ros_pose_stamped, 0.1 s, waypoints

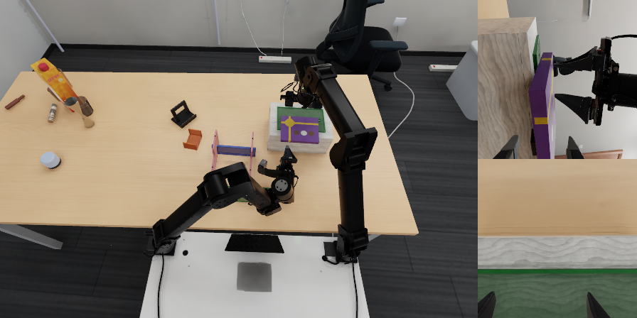R 513 -171 148, 39 -1 -92, -6 -100 -1, 59. L 323 -112 117, 99 -7 9, -9 -3 100, 30. Camera -189 31 905, 51 3 -86, 4 -100 -2
right_pose: {position: {x: 0.5135, y: -0.1710, z: 0.1479}, orientation: {x: 0.979, y: -0.028, z: 0.201, w: 0.001}}
right_gripper: {position: 0.0592}
left_pose: {position: {x: 0.3231, y: -0.1123, z: 0.1165}, orientation: {x: 0.500, y: 0.453, z: 0.513, w: 0.531}}
left_gripper: {position: 0.0300}

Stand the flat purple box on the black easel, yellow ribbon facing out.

right_pose: {position: {x: 0.5138, y: -0.1707, z: 0.1482}, orientation: {x: 0.979, y: -0.028, z: 0.201, w: 0.001}}
right_gripper: {position: 0.0604}
left_pose: {position: {x: 0.3240, y: -0.1139, z: 0.1151}, orientation: {x: 0.503, y: 0.450, z: 0.514, w: 0.530}}
